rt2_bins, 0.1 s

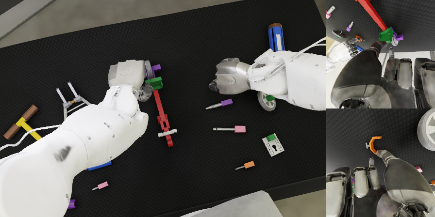R 513 -200 33, 41 -12 -90, -34 -94 -3, 19, tips -41 -83 194, -39 -109 195, -20 -77 100, 0 -78 94, 18 -84 82. L 543 36 113, 16 -26 -95, 98 16 12, 15, tips -41 84 191, -40 107 191, -22 77 101, -3 78 96, 16 84 85. Camera 239 62 940, 25 -6 -97, -24 -97 0

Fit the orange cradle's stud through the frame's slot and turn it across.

0 129 127 125 126 132 129 212 128 128 128 128 128 128 128 128 128 128 128 128 128 128 128 128 128 128 128 128 128 211 128 128 128 128 128 128 128 128 128 128 128 128 128 128 128
